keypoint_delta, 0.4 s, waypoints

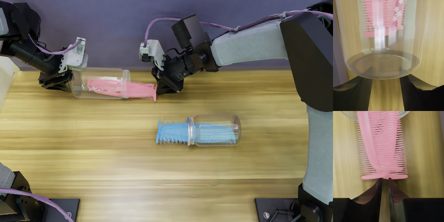R -25 553 421, -75 66 7, 11 2 99, 10. L -284 529 427, 50 86 11, -2 14 -99, 39. Camera 572, 0 85 53, 100 0 0

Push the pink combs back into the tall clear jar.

R501502500501500505501500496 L516491498502501500500497509
